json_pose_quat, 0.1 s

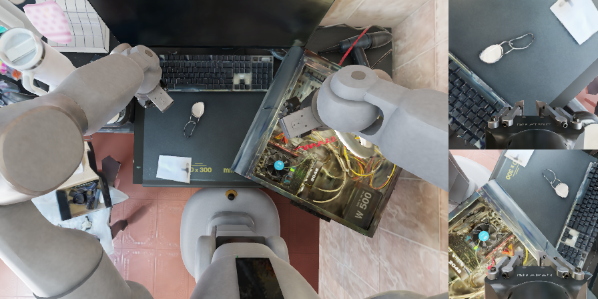R 408 -92 283, 6 13 -99, 91 41 11, 23. L 495 272 107, 0 5 -100, -70 71 4, 22. Camera 295 74 971, 5 -2 -100, 2 -100 2
{"right": {"position": [0.408, -0.092, 0.283], "rotation": [0.012, -0.539, -0.839, -0.071], "gripper": 0.023}, "left": {"position": [0.495, 0.272, 0.107], "rotation": [0.011, -0.380, 0.925, 0.025], "gripper": 0.022}}

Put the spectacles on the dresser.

{"right": {"position": [0.409, -0.092, 0.283], "gripper": 0.024}, "left": {"position": [0.487, 0.252, 0.102], "rotation": [0.005, -0.302, 0.953, 0.018], "gripper": 0.024}}
